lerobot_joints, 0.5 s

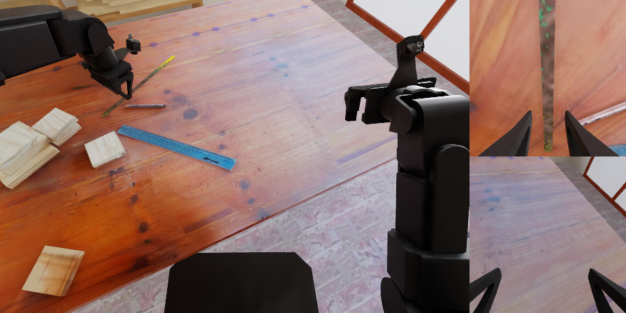R joints -7 13 -2 -120 -5 1 71, 552 -274 109, 84 -10 -54, -1 -99 16, 100. L joints 75 -41 -95 59 83 -12 -72, 656 331 19, -1 1 -100, -53 -85 -1, 36. Torso joints 80. Base. Camera 216 25 433, 49 0 -87, -1 -100 0
{"right_j1.pos": -7.4, "right_j2.pos": 13.3, "right_j3.pos": -2.5, "right_j4.pos": -120.1, "right_j5.pos": -5.1, "right_j6.pos": 0.6, "right_j7.pos": 70.5, "right_grip.pos": 100, "left_j1.pos": 75.0, "left_j2.pos": -40.8, "left_j3.pos": -94.5, "left_j4.pos": 58.7, "left_j5.pos": 83.1, "left_j6.pos": -12.4, "left_j7.pos": -72.2, "left_grip.pos": 36, "t1.pos": 80.0, "forward.pos": 0.0, "left.pos": 0.0, "turn_left.pos": 0.0}

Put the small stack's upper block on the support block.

{"right_j1.pos": -7.4, "right_j2.pos": 13.3, "right_j3.pos": -2.5, "right_j4.pos": -120.1, "right_j5.pos": -5.1, "right_j6.pos": 0.6, "right_j7.pos": 70.5, "right_grip.pos": 99, "left_j1.pos": 80.6, "left_j2.pos": -50.5, "left_j3.pos": -93.9, "left_j4.pos": 69.5, "left_j5.pos": 85.3, "left_j6.pos": -9.8, "left_j7.pos": -77.5, "left_grip.pos": 99, "t1.pos": 80.0, "forward.pos": 0.1, "left.pos": -0.2, "turn_left.pos": -0.2}
